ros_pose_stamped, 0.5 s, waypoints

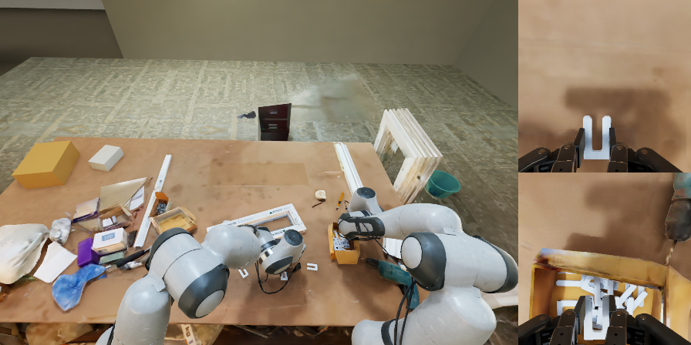R 512 -440 92, 0 -10 -99, -100 0 0, 29. L 350 -104 38, 0 0 -100, 3 -100 0, 29. Camera -49 50 1151, 69 -4 -73, -3 -100 2
right_pose: {position: {x: 0.5121, y: -0.4397, z: 0.0917}, orientation: {x: 0.707, y: -0.705, z: 0.036, w: 0.036}}
right_gripper: {position: 0.0287}
left_pose: {position: {x: 0.3505, y: -0.1041, z: 0.0377}, orientation: {x: 1.000, y: 0.013, z: 0.001, w: 0.002}}
left_gripper: {position: 0.0289}

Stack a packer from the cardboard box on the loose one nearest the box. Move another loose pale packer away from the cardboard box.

right_pose: {position: {x: 0.5104, y: -0.4375, z: 0.1129}, orientation: {x: 0.708, y: -0.704, z: 0.035, w: 0.037}}
right_gripper: {position: 0.0003}
left_pose: {position: {x: 0.3492, y: -0.1028, z: 0.0468}, orientation: {x: 1.000, y: 0.012, z: -0.002, w: 0.003}}
left_gripper: {position: 0.0004}
